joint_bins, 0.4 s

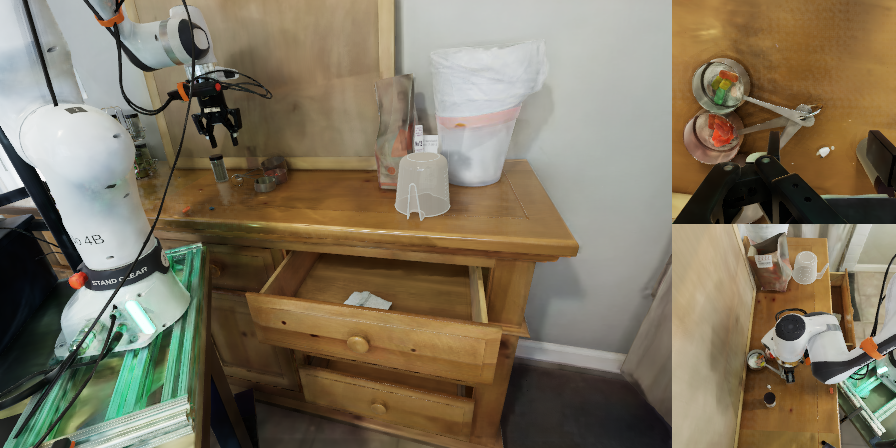R joints 34 -4 34 -134 -1 130 7, 198 452 141, 3 -2 -100, -88 47 -4, 65. Camera 234 -586 355, 23 85 -47, 95 -31 -10

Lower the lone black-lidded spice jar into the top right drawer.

136 155 132 150 109 127 141 207
